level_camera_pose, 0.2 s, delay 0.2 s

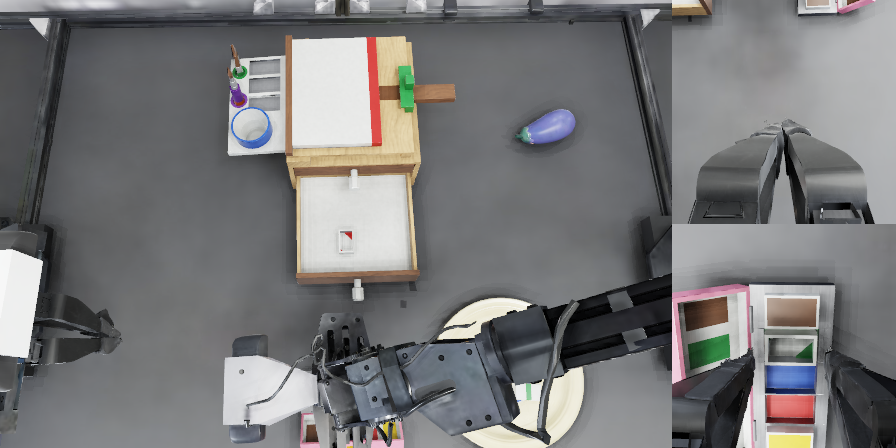R -12 647 6, -19 98 -1, -3 0 100, 39. L -204 472 48, 57 82 0, 1 0 -100, 0. Camera 679, -1 95 30, 100 1 0
R497662252481598499497500600039 L449618262557582500501500400000

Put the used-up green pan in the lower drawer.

R497665251481598500497500600038
